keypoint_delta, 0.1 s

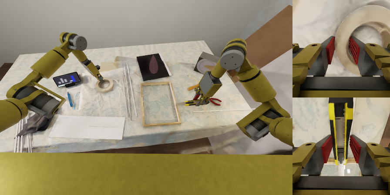R 297 605 368, -6 100 -4, 8 -3 -100, 34. L -343 658 588, 11 99 13, 77 0 -64, 28. Base. Head 0 55. Camera 684, -1 84 55, 100 1 0

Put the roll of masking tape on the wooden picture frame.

R444501531509498468503501535 L500500500479500518522500483 B500500500
